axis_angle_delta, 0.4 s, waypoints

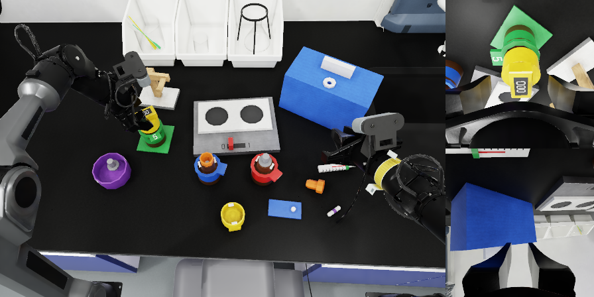R 339 -213 140, 83 29 -48, -28 96 10, 22. L 398 240 123, 19 -33 -92, 86 51 0, 73. Camera -9 4 697, 48 6 -87, 4 -100 -4

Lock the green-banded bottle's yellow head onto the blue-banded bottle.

right position: 0.1 0.5 -0.3; rotation: -0.36 0.11 0.93 2.1; gripper: 2.2
left position: 0.2 -0.4 -2.0; rotation: -0.48 0.57 0.67 0.2; gripper: 7.3
